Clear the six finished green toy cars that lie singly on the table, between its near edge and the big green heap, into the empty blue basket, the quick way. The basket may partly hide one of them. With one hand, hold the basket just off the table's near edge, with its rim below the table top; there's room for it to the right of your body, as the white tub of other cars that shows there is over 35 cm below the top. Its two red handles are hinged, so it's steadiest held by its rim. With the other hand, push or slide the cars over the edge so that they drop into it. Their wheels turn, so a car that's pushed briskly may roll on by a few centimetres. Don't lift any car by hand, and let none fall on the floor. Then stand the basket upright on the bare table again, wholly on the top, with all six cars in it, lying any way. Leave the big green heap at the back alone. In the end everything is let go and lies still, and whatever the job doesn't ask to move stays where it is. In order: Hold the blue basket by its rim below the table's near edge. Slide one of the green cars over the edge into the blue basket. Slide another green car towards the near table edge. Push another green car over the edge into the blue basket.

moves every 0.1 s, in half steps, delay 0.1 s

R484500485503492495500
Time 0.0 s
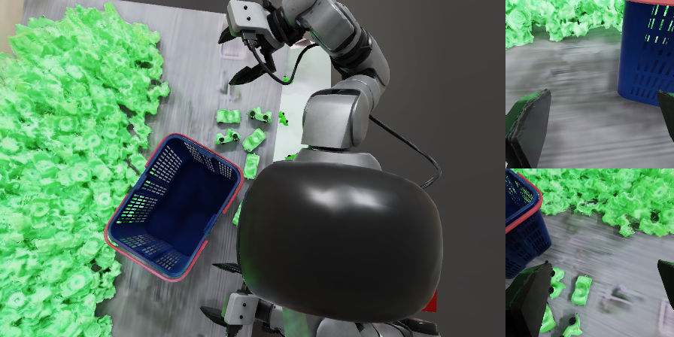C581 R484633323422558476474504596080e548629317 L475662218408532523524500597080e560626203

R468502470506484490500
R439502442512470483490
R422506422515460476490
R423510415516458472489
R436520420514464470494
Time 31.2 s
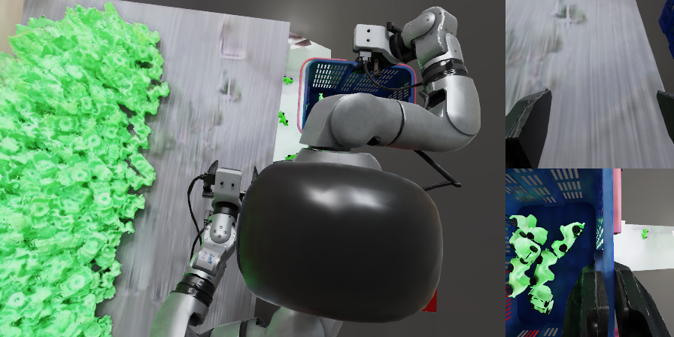C581 R553660336453588504509501600008e573612288 L488668282512547587599500486079e470618206

R410400519500504508493
R386438520499504506493
R367476519
R366492517498506500493
R362502517496506501493
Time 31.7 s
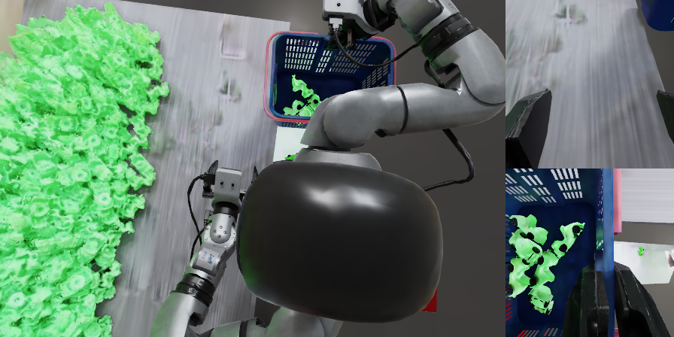C581 R531644339451587502507502600008e572599297 L488668282512547587599500486079e470618206

R363504519496508501493
R363506521496508501493
R365506521496510499493
R372508522496510499493
R382510521493510497493
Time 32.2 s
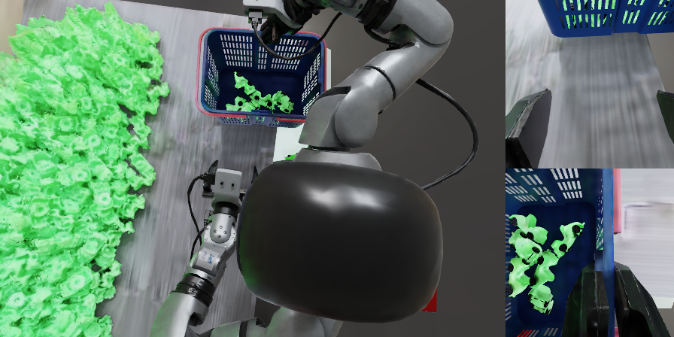C581 R497645341450586500506504600008e557603320 L488668282512547587599500486079e470618206

R396520520493510497493
R402528521495508497493
R440540516495508497493
R472546513
R494536508
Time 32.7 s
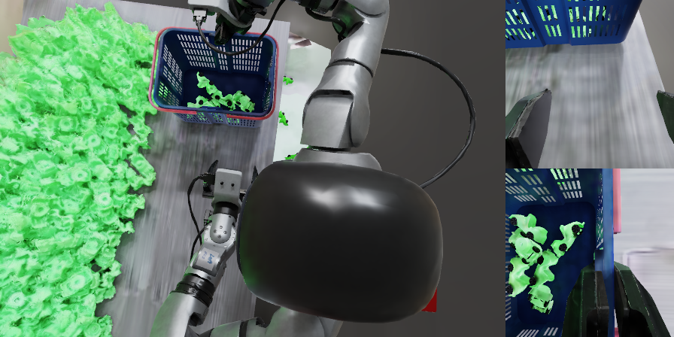C581 R478651344452588498510507599008e538605330 L488668282512547587599500486079e470618206

R489516507
R496506507
R498504509
R500502508
R500502508
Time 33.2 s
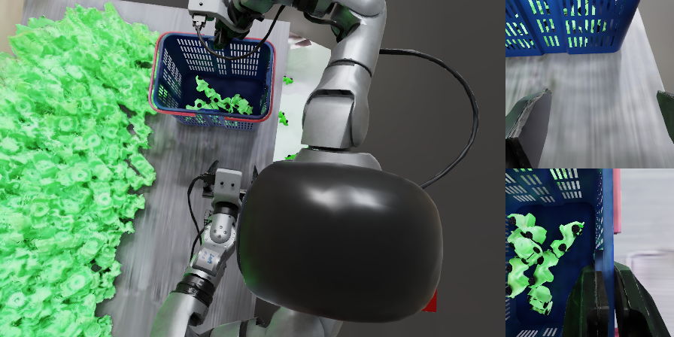C581 R476654344451587497509509599008e538606330 L488668282512547587599500486079e470618206

R500502508
R500502508
R500502508
R500502508
R500502508
R500502508
R500502508
R500502508
R502502508
R502502508502502500533
R500502508502502500533
R496498509502502501524
R490490509503502505506
R495494505
R495494503
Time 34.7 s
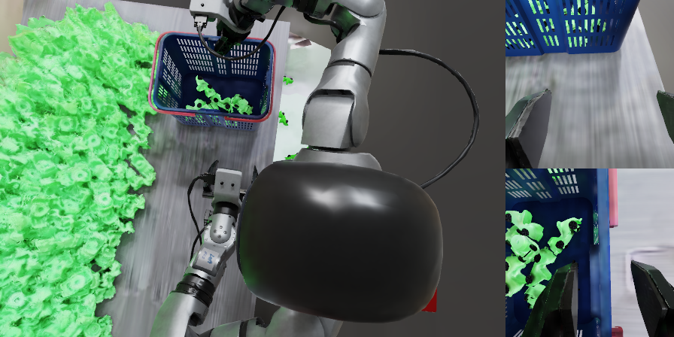C581 R477655344452588497511509599039e538607330 L488668282512547587599500486079e470618206

R496494501
R496484501503498505505
R496472501504496509505
R496448501506492519513
R492428500507488529510
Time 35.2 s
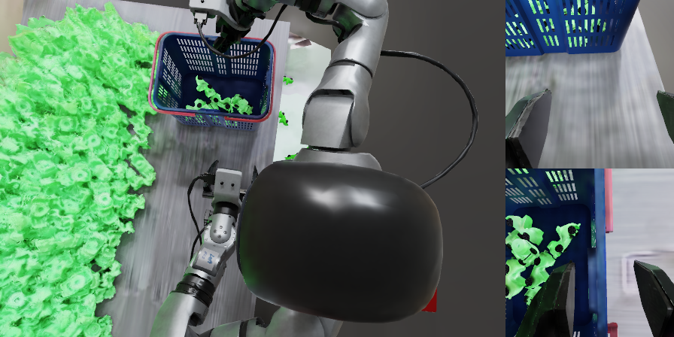C581 R477652345449586499509507599045e539606330 L488668282512547587599500486079e470618206

R488412501510486535516
R486404501512486536511
R490424500511488528510
R492442500507492523505
R496470501503496512500
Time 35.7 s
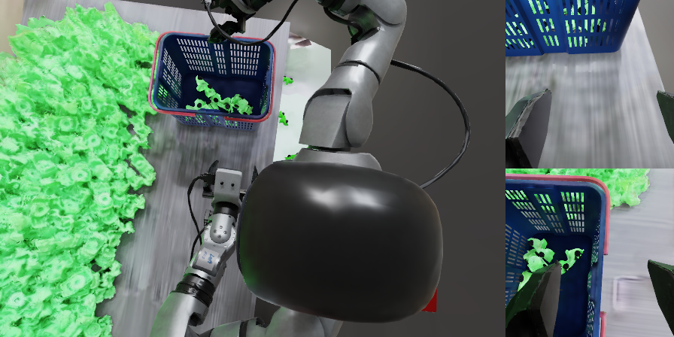C581 R475636345432573498500502600066e545605328 L488668282512547587599500486079e470618206

R499486502
R500498502
hold
hold
hold
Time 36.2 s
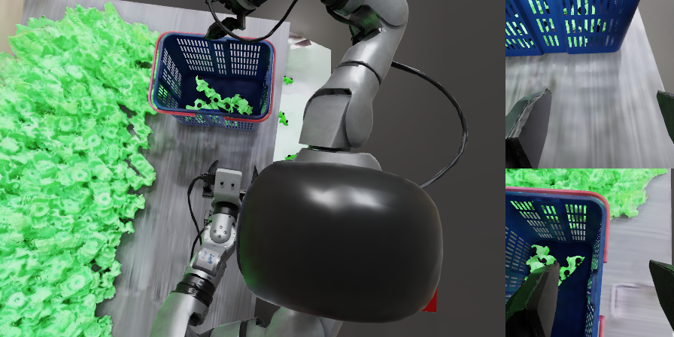C581 R475633345429571498498501600067e546605328 L488668282512547587599500486079e470618206

hold
hold
hold
hold
hold
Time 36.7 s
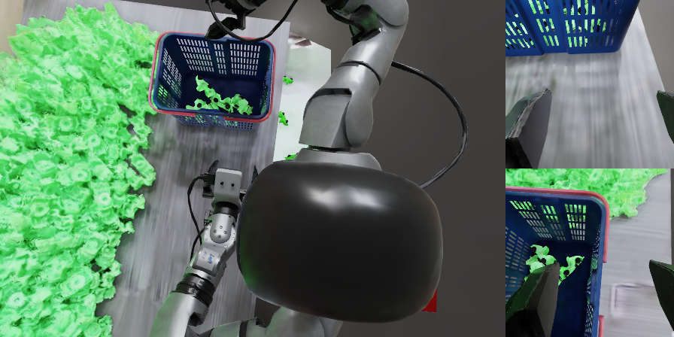C581 R475633345430571498498501600067e546605328 L488668282512547587599500486079e470618206

hold
hold
hold
hold
hold
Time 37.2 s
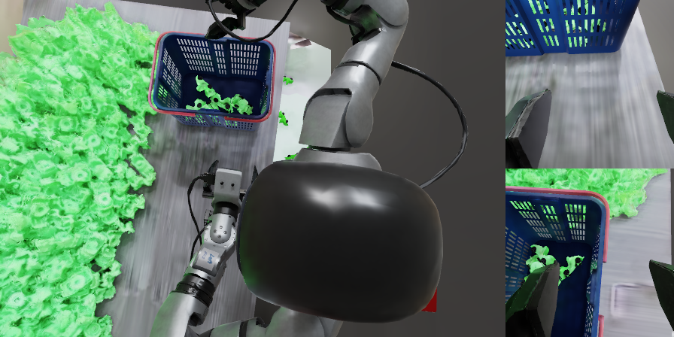C581 R475633345430571498498501600067e546605328 L488668282512547587599500486079e470618206

done
